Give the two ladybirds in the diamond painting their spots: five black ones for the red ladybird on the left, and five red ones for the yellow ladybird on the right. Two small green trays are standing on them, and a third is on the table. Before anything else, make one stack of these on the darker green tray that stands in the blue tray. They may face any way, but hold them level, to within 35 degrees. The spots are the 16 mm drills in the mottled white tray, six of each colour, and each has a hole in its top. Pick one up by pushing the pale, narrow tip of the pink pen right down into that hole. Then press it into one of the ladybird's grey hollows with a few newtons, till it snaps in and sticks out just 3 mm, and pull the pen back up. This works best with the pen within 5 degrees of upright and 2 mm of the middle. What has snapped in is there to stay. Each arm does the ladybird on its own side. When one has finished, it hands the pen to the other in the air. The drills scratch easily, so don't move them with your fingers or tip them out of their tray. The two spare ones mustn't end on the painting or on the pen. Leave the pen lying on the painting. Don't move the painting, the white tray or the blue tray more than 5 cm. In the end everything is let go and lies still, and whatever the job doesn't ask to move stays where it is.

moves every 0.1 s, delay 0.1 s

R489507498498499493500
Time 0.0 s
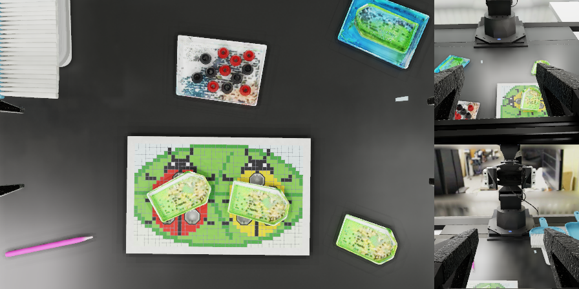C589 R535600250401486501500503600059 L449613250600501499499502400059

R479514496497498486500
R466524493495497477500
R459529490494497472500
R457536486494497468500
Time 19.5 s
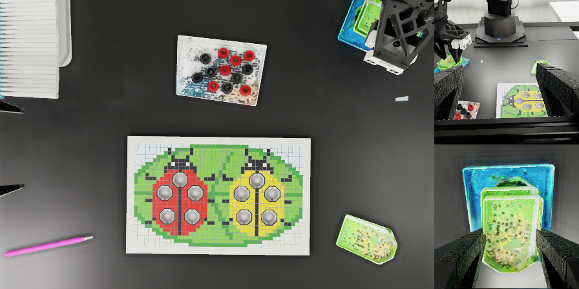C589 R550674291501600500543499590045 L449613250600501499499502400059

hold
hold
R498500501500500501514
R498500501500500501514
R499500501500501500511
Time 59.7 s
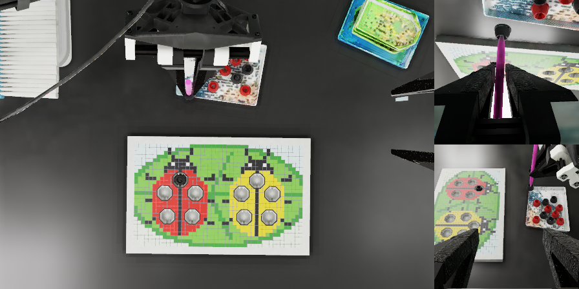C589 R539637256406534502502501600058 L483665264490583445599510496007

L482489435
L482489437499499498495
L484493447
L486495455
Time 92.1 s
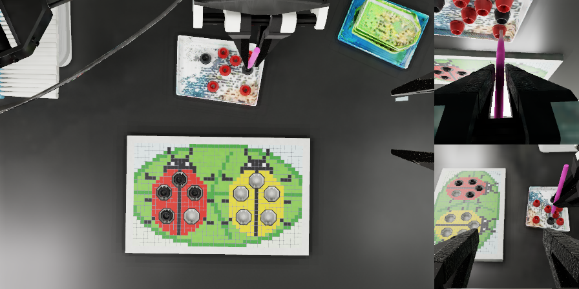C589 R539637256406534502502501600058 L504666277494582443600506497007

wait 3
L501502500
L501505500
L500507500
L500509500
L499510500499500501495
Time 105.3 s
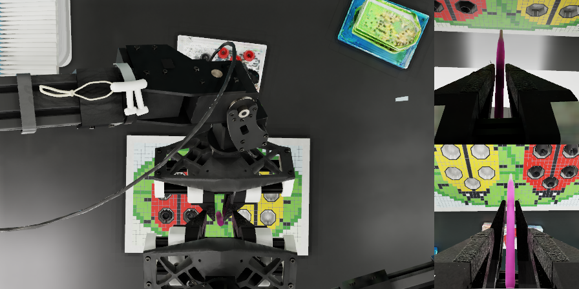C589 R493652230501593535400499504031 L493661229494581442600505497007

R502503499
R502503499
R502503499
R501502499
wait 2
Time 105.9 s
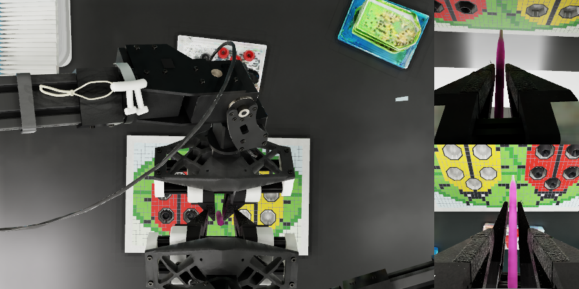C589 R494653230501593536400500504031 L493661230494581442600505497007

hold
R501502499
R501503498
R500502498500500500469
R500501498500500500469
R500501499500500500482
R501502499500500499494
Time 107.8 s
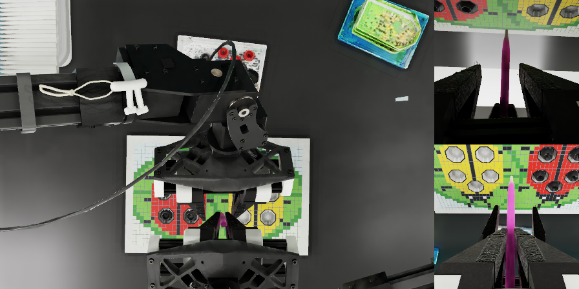C589 R494654229502593536400500503007 L493661230494581441600505497030

L501498513500500500529
L501497523500500500518
L502496531
L496495526508501495500
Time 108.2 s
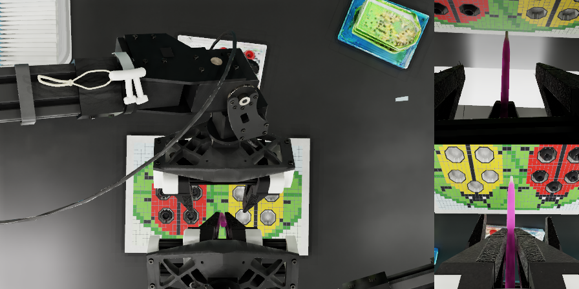C589 R494654229502593536400500503007 L493659235494581441600505497059

L491495518515503491500
L485490511522507485500
L481487507526510482500
L479487507527512480500
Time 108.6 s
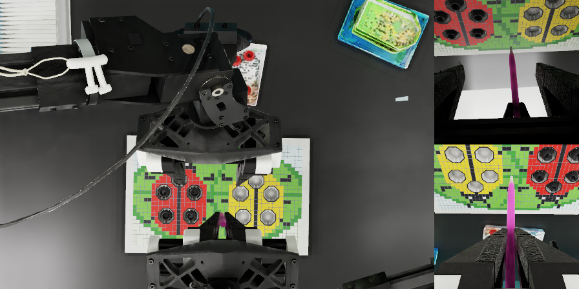C589 R494654229501593536400500503007 L489656241504592462599492492059

L479488508527514480500
L480489510526515480500
L480490510525516480500
L480490510525518479500
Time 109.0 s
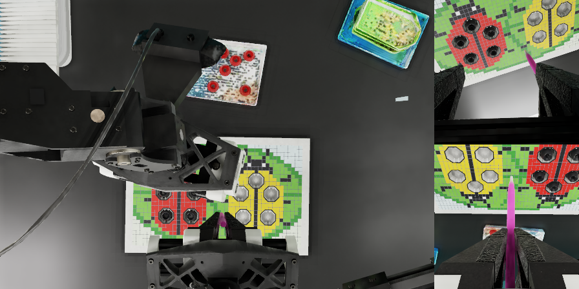C589 R494654229501593536400500503007 L482651243524596489592473471059

L480491510524520480500
L480490510523521480500
L480491510523521480500
R501495506 L480491510522522480500
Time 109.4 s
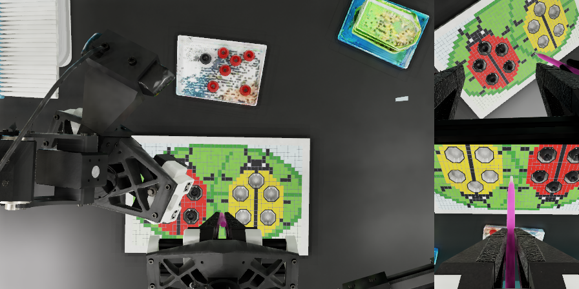C589 R494654229501593536400500503007 L474645246548587507574463444059

R503490512 L479493509522523480500
R506490528 L478494509522523480500
R510491542 L477495508522523480500
R513493556 L475496508522523481500
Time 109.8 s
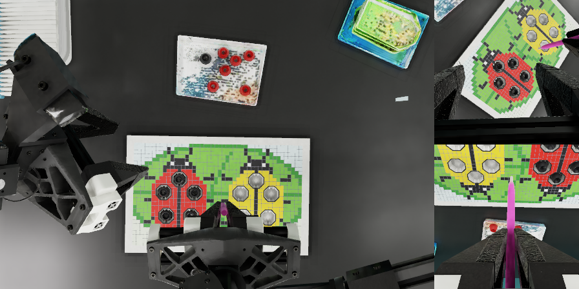C589 R495652236502593536400501502007 L466640250572568512547464419059

R516495564 L474497508522523481500
R517496566 L471500511523522482500
R517497564 L469502512523521483500
R515502553 L470506511522517487500
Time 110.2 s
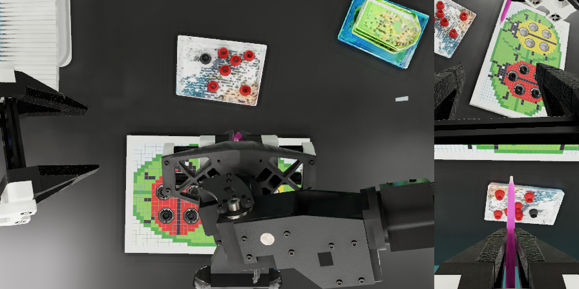C589 R499652259502593535400501503007 L456636254590544506516480403059

R513508542 L472508509520515490500
R509513522 L478511506516511494500
R506514509 L483512505513508497500
R504509501 L491513501507505501500
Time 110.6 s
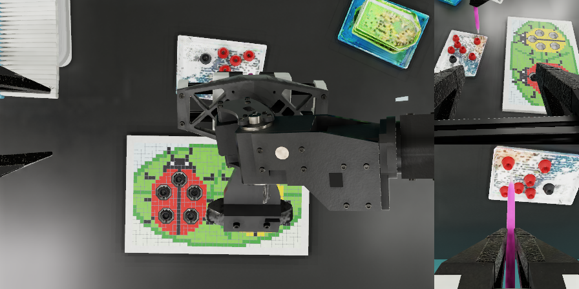C589 R502655270501594535400500503007 L447635257596529502502500400059

R503505500 L496513499503503503500
R503503500 L499513499500501504500
R503502500 L500512500499500504500
R503502499 L501512500499501504500
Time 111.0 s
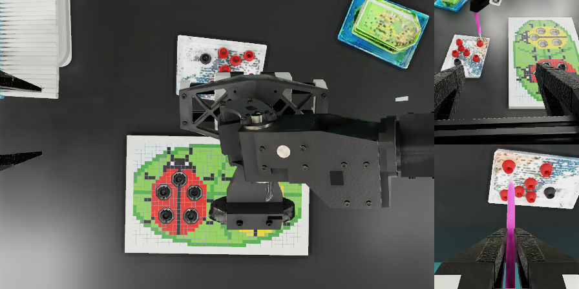C589 R502656269501594535400501503007 L446635257596528501500503400059

L501513500500501505500
L501511500500500504500
L500506500
L500503500
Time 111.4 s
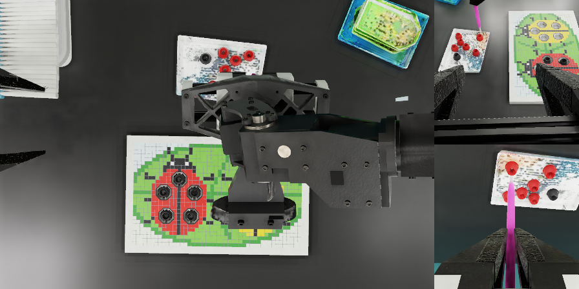C589 R503657269502594535400501503007 L446637258595531501500503400059

L500502499
hold
R499498499
hold
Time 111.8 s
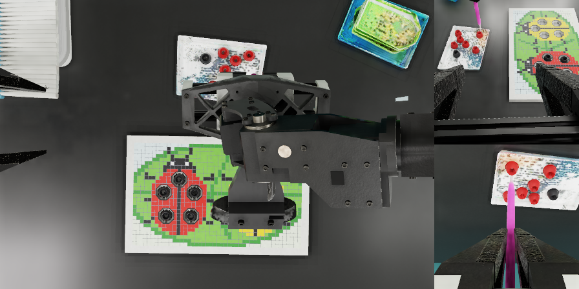C589 R503657269502594535400501503007 L446638258595532501500503400059

hold
R499502501
R499504502501500500494
R499507502
R499510501501500498494
R500512500501500497494
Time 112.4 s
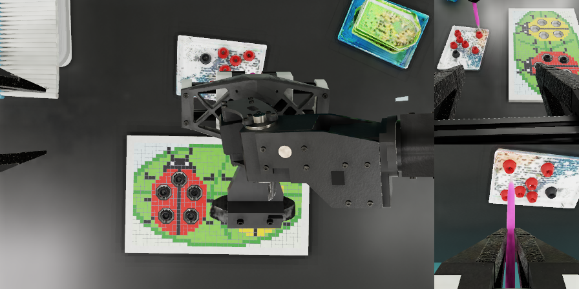C589 R503657270501593536400500503007 L446638257595532501500502400059

R500514501501501497494
R500514500
R500513500500500497494
R500513499500499497494
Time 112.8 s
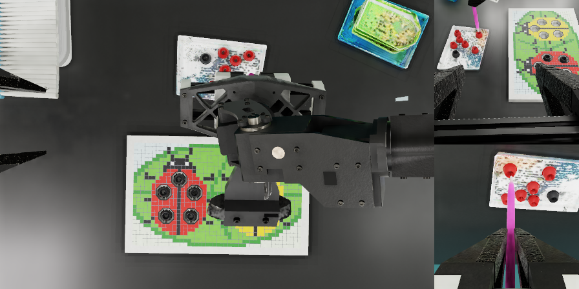C589 R502660270503593537400501504007 L446638257595532501500503400059

R500512499
R500510499
R500508499
R501507500
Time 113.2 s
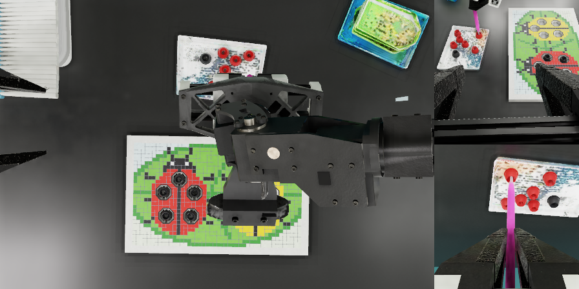C589 R502661270503593537400502504007 L446638257595532501500503400059

R501507500
R501507500
R501506500
R501503500
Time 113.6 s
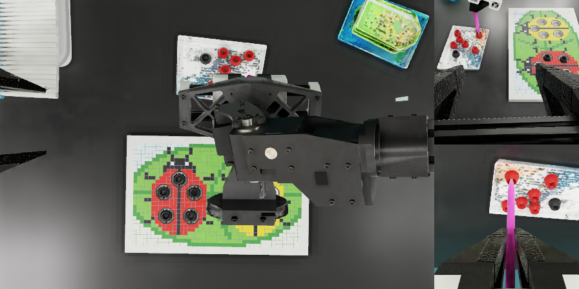C589 R502662270504593537400503504007 L446638257595532501500503400059

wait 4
R501502500
R501502500
hold
R499495501500501501494
R499490501500501502494
R500486501500500503494
R500482500499500503494
R500475496500500503494
R499471492500500503494
R499475474500500504494
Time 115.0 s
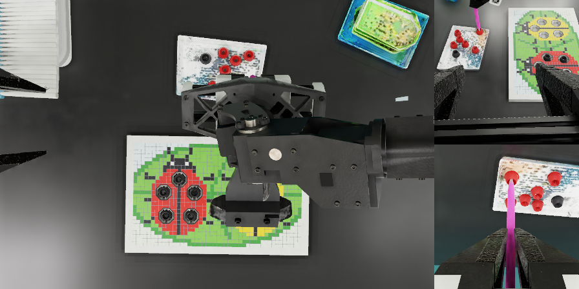C589 R504659269505593537400504504007 L446638257595532501500503400059

R499480459500499504494
R501484445500499504494
R503486438499499504494
R502488444499500503494
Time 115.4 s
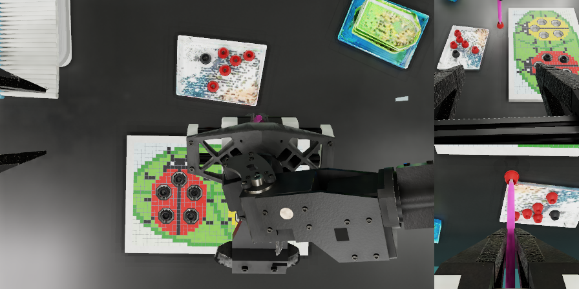C589 R505657253504593537400503503007 L446638257595532501500503400059

R501489452499500503494
R499495470500500503494
R498503484
R496501495
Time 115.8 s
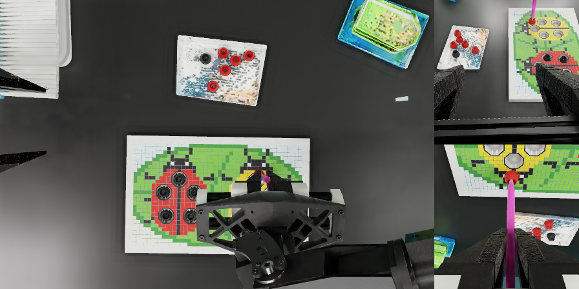C589 R507657240503593537400502503007 L446638257595532501500503400059

R497498499
R498496500
R498496499
R498496500
R498496500
R498496500
R498496499
R498496499
R498496499
R498496500
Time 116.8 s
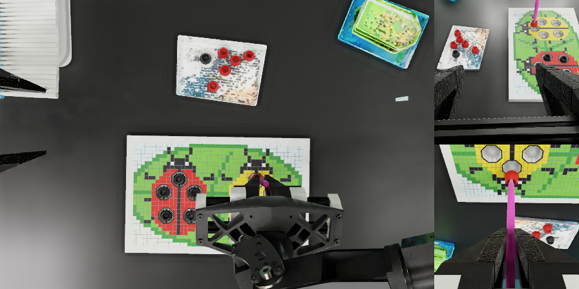C589 R506658239502593537400501503007 L446638257595532501500503400059

R499496500
R499497499
R500498499
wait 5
R500502500
R501504500500501499494
R501507500
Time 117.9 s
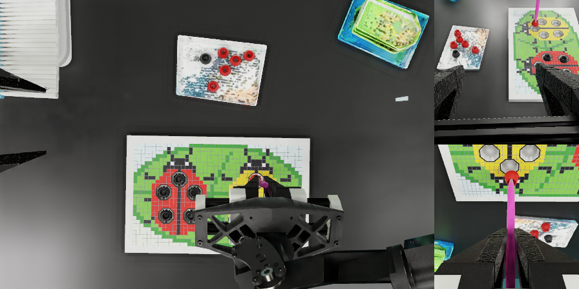C589 R506657239501593537400500503007 L446638257595532501500503400059

R501509501500500497494
R501512501500500497494
R501514501501500497494
R501515501501500497494
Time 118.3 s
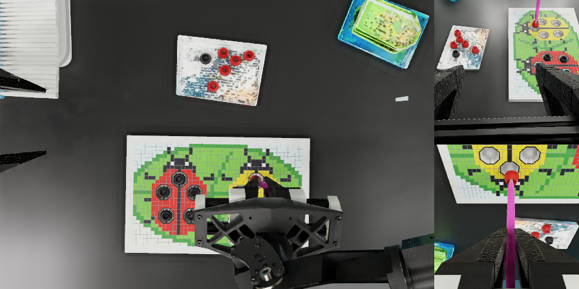C589 R506658239502593537400500504007 L446638257595532501500503400059

R501515501501500497494
R501515501501500496494
R502515501501500496494
R502512501501500497494
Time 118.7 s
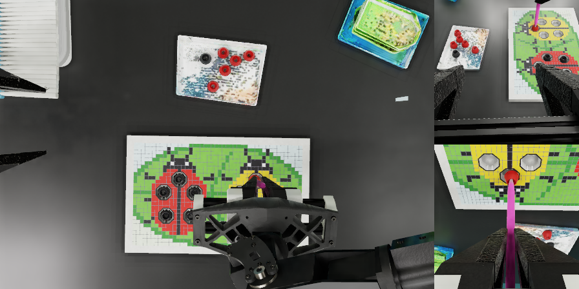C589 R506661239504593537400502504007 L446638257595532501500503400059

R501509501
R501507502
R501507502
R501507501
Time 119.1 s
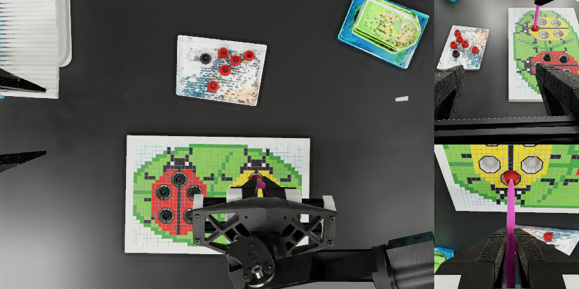C589 R506662239504593537400503504007 L446638257595532501500503400059

R501506501
R501504502
R501504501
R501504502
R501504501
R501504501
R501504501
R501504501
R501504501
R501504501
R501504501
R500498501499501500494
R500492500499501502494
R501487501
R501483501498500503494
R498479507498500503494
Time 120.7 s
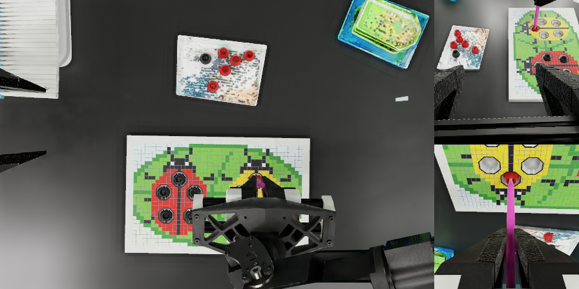C589 R506661239504593537400502504007 L446638257595532501500503400059

R495477514
R487482531
R481486545
R476490558500501502494
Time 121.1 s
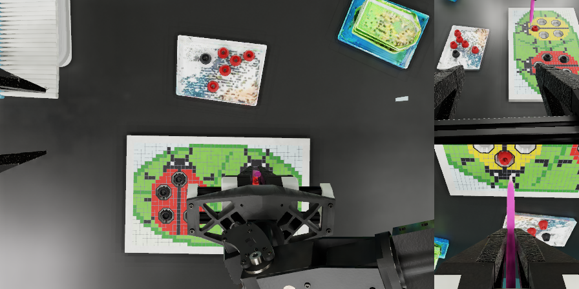C589 R502656246503593536400502503007 L446638257595532501500503400059

R473494565
R475498559
R478499552501500501494
R486504533
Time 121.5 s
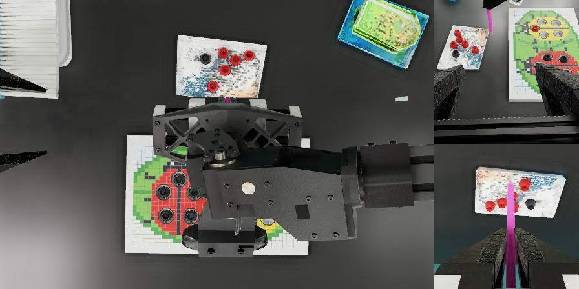C589 R494656267503593537400501504007 L446638257595532501500503400059

R491508518
R495505507
R497500503
R498497502
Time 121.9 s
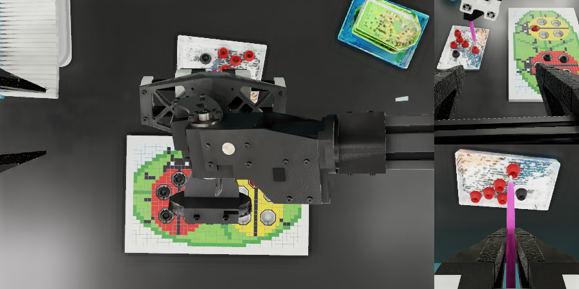C589 R492659271502593537400501504007 L446638257595532501500503400059

R498496502
R500497502
R500497501
hold
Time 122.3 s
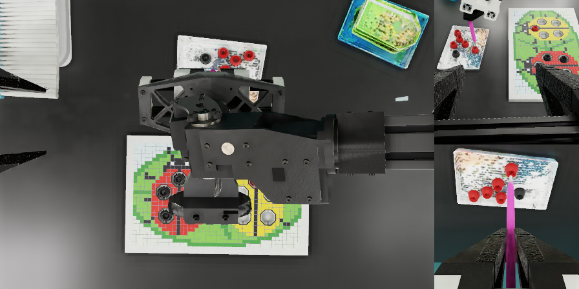C589 R492658271502593537400501503007 L446638257595532501500503400059

hold
R500499501
R500499502
R500501501
R500503501
R500505500501500499494
R500508500
R501510500
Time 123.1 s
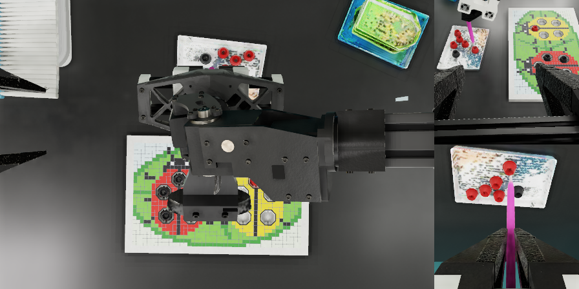C589 R491659272502593538400500503007 L446638257595532501500503400059

R501511500500501498494
R501512499
R502512500
R501508500
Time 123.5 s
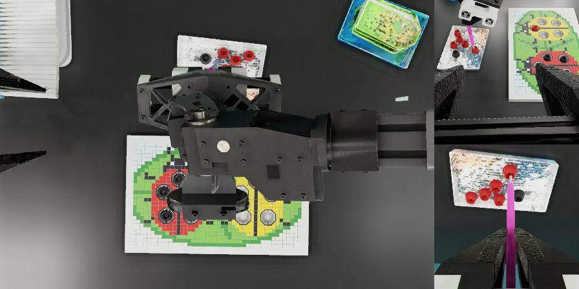C589 R491661272502593538400501503007 L446638257595532501500503400059

R501506500
R502506500
R501506499
R502506500
R502505500
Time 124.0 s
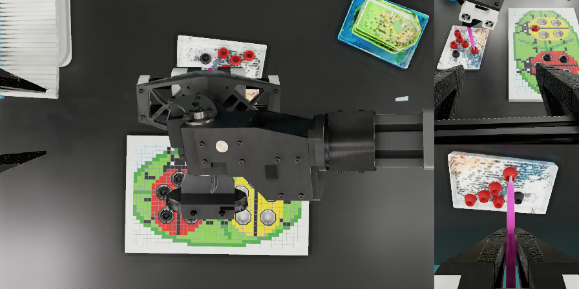C589 R491662272503593538400502503007 L446638257595532501500503400059

R502503500
R502502499
R501502500
hold
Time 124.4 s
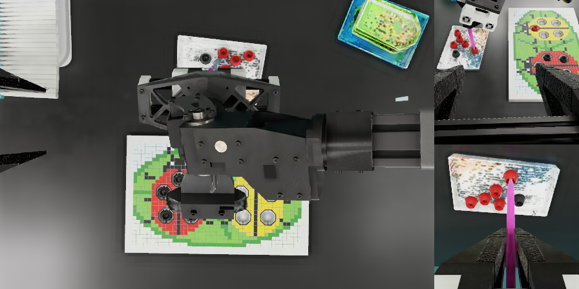C589 R491662272503593538400502504007 L446638257595532501500503400059

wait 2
R500495500
R500489500500500502494
R499485500
R499481500500499503494
R500476492500499503494
R501473485500499503494
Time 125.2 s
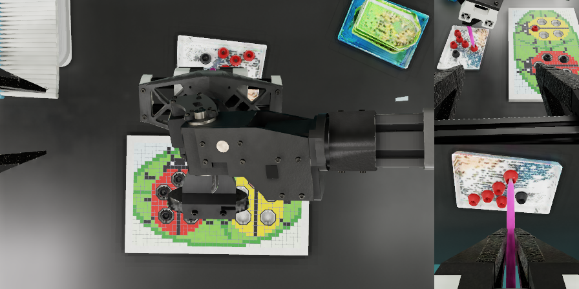C589 R492660272503592538400502504007 L446638257595532501500503400059

R506478464
R509483446500499503494
R513488430
R516490424
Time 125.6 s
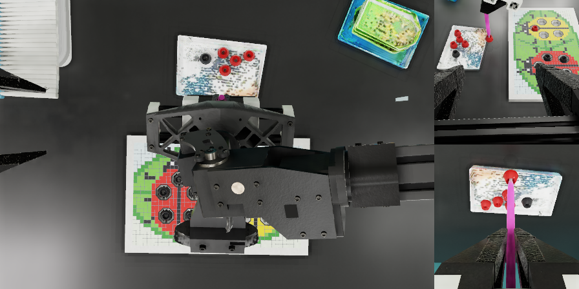C589 R495656258503592538400501505007 L446638257595532501500503400059

R516493431
R514495441
R509501463
R504507480
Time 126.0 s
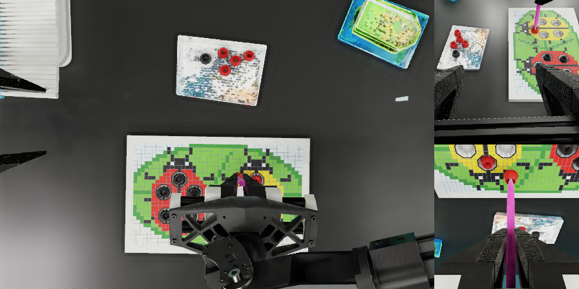C589 R500657237502592539400500503007 L446638257595532501500503400059

R501505493
R500502497
hold
hold
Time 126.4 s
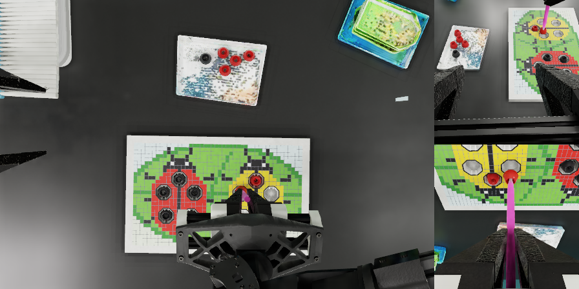C589 R501658235501593538400499504007 L446638257595532501500503400059

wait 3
R500500498
R499501497499499500494
R500503498
R500504498
R500507499500500498494
R500508499
R499508499
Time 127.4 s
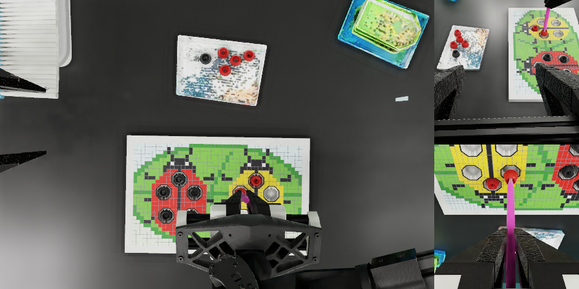C589 R501661235502593538400501504007 L446638257595532501500503400059

R498506499
R499506499501500499494
R500507500
R499505500
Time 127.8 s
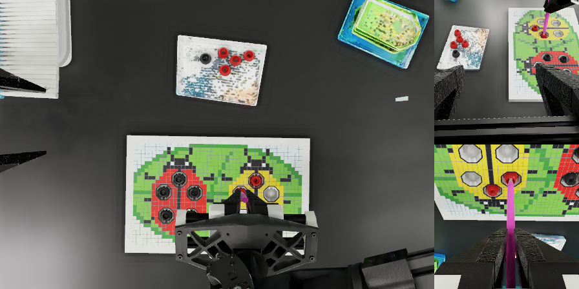C589 R501662235502592538400501504007 L446638257595532501500503400059

R499505500
R499505500
R500504500
R500505500
R500505500
R500505500
R500504500
R500504500
R500504500
R500504500
R500504500
R500504500
R499498500499500500494
R499492499499500502494
R499488500
R500483500498500503494
R499478505498500503494
R498473511
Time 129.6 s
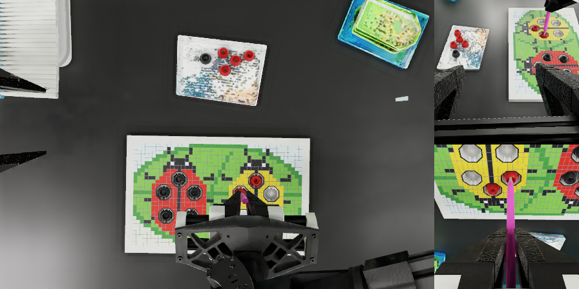C589 R501660235502593538400500504007 L446638257595532501500503400059

R496478528
R493483542500500502494
R491488558
R493492568
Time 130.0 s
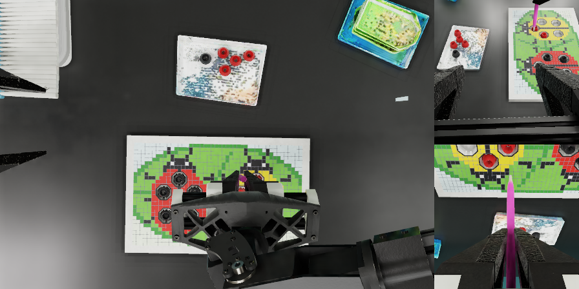C589 R499657246502593537400501503007 L446638257595532501500503400059

R493492570501500501494
R493492569
R494493558
R494494549
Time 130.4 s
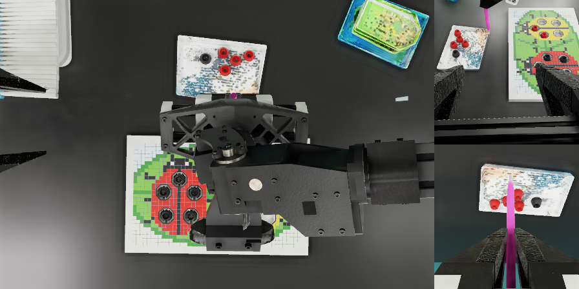C589 R498657269503593538400502504007 L446638257595532501500503400059

R494499531
R495504518
R496504507
R498501504
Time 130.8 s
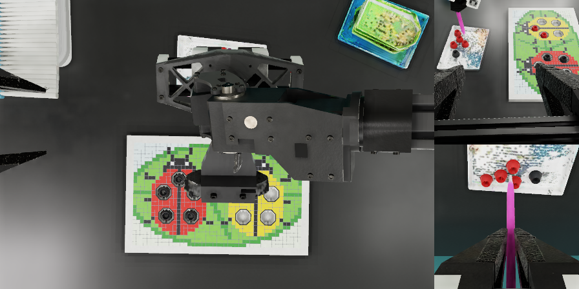C589 R496658277501593538400500504007 L446638257595532501500503400059

R500499503
R500498503
R500498502
R500498503
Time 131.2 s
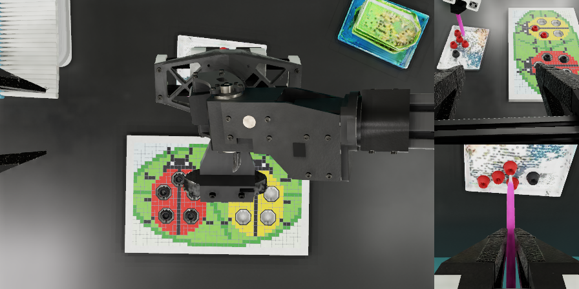C589 R496658277501593538400500503007 L446638257595532501500503400059

R500498502
hold
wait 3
R499502500501500500494
R499505500501500499494
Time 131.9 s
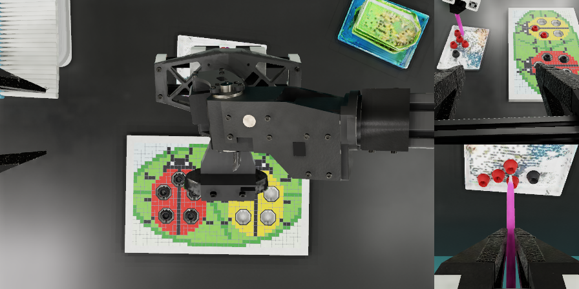C589 R496658277501592538400500503007 L446638257595532501500503400059

R500508500
R500509500500501498494
R500510500
R500510500
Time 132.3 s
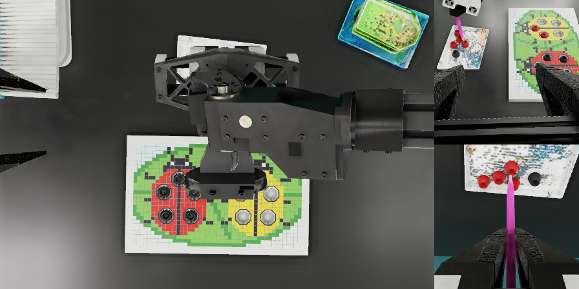C589 R496660278503592539400502503007 L446638257595532501500503400059

R499508500
R499510499
R499509499
R500509498
